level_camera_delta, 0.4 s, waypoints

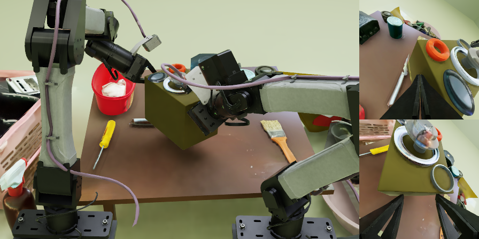R 65 604 910, -24 61 75, 73 -40 55, 60. L -56 603 1050, 83 56 3, 26 -34 -90, 1. Camera 766, 0 57 82, 100 0 0

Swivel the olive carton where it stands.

R486471513507493508499 L513483478493501493501
